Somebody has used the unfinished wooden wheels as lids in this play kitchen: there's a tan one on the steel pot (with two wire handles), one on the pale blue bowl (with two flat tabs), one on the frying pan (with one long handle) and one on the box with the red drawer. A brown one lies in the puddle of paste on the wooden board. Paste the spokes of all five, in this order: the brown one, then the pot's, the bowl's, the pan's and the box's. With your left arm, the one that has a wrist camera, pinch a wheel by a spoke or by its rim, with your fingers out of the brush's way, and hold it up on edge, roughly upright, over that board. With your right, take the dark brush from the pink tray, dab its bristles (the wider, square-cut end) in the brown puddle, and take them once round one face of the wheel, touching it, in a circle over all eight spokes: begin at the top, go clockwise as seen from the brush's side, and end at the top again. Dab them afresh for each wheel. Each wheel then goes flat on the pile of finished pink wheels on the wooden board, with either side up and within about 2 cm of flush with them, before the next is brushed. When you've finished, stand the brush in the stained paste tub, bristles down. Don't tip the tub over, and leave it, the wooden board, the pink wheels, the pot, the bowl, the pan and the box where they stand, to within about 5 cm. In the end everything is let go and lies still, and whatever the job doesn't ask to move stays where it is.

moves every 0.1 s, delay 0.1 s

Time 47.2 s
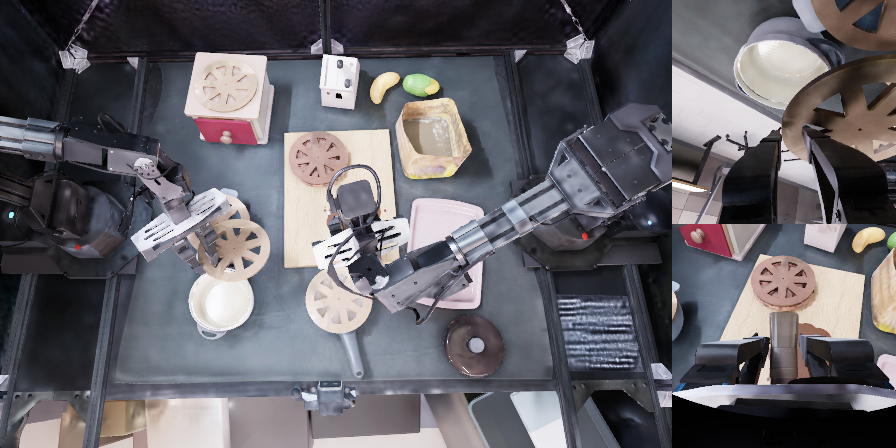C572 R503684316478564574404501471024 L447686294515587453569525568016

L521488514488482506490
L522487514488483506490
L521488514487484507490
L521488515486484507490
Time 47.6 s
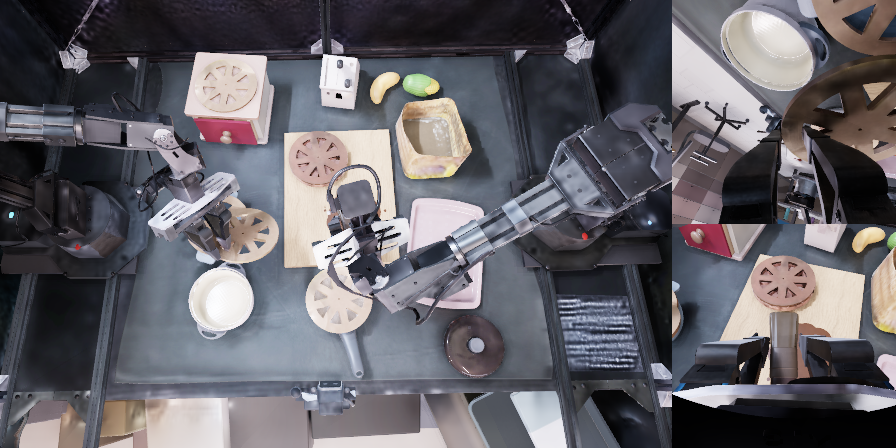C572 R503684316478564574404501471024 L453684300518581444550542576016

L522488515485484506490
L522489515485484506490
L522489515485485506490
L522488515484486506490
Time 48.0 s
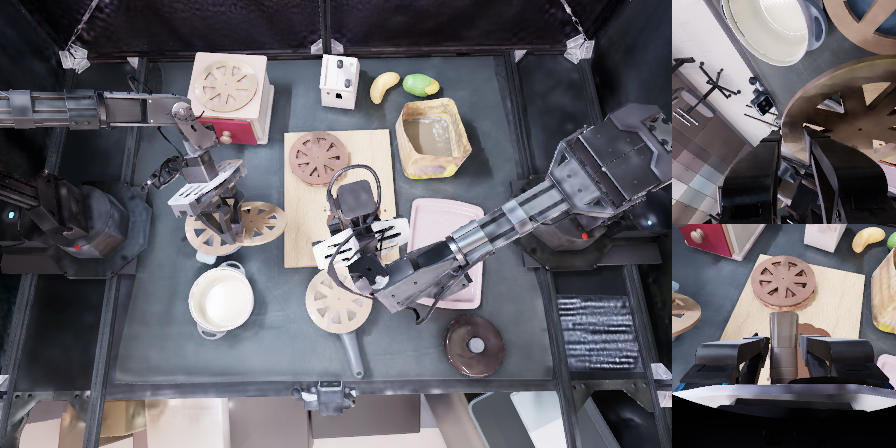C572 R503684316478564574404501471024 L459682305523571434531559574016

L523488516483486506490
L523488516483486506490
L524488517483487506490
L523488517482488505490
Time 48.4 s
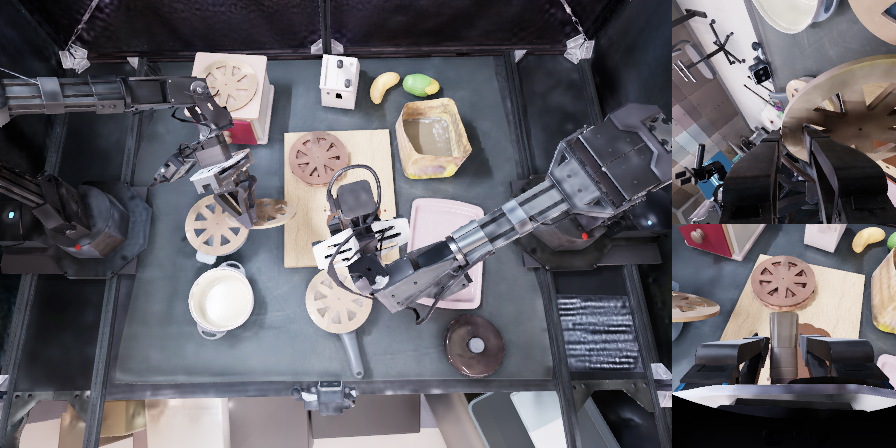C572 R503684316478564574404501471024 L465680311529559424514576564016

L524488518482488504490
L525488519481488504490
L526487520480489504490
L527487521480490503490
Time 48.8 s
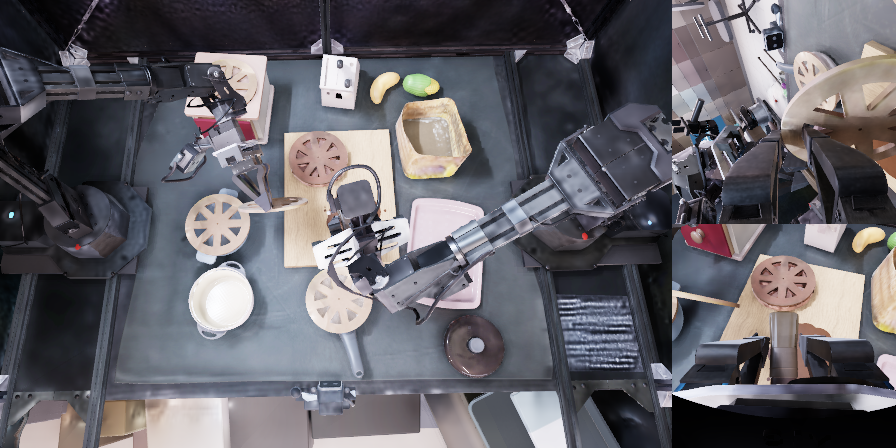C572 R503684316478564574404501471024 L473678318536543417500589546016

R503508500497500498490 L528486523480490502490
R505514500495499496490 L530486525480490502490
R509521501492499495490 L532485526480491500490
R509522503490499495490 L533485528481492498490
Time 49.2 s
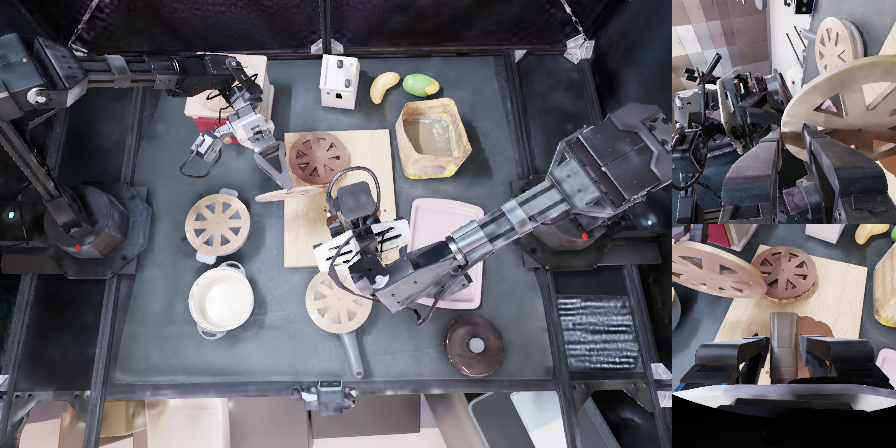C572 R504689314479568570405503470024 L482676326545523413493597522016

R508515504491500496490 L526486522486495498490
R507512504490500498490 L525486523489496496490
R507512503489500498490 L528485525490496494490
R507514503488501498490 L532486528490496493490
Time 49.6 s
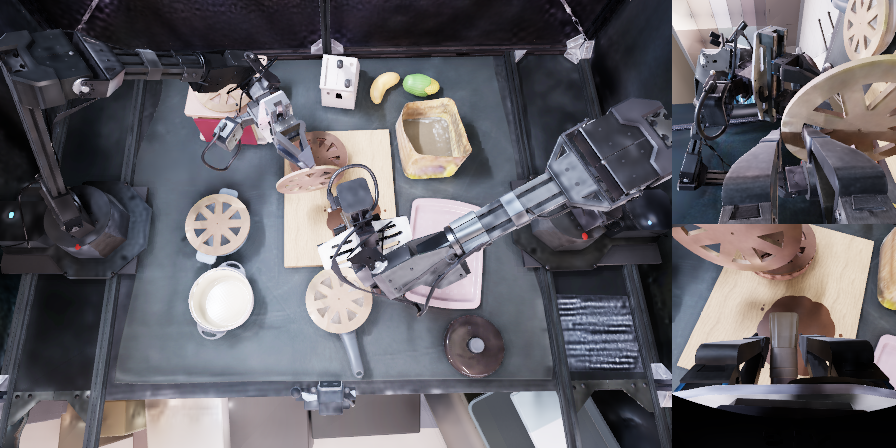C572 R506696315483577561405504468024 L491675334550508414495600506016

R506508503492501499490 L522487519494497495490
R507514502489502499490 L510488509497498497490
R508519501486502499490 L504489503
R506515502488502499490 L502490502
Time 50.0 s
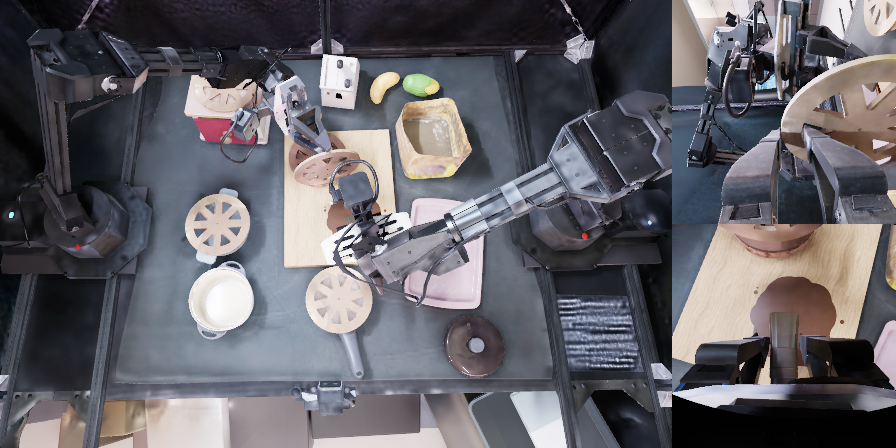C572 R509702315486585551405503469024 L496674339552501414498600500016

R505513503492502500490 L502490501
R504512501495501500490 L502490501
R503512501496501500490 L501491501
R503512502497501499490 L500492500
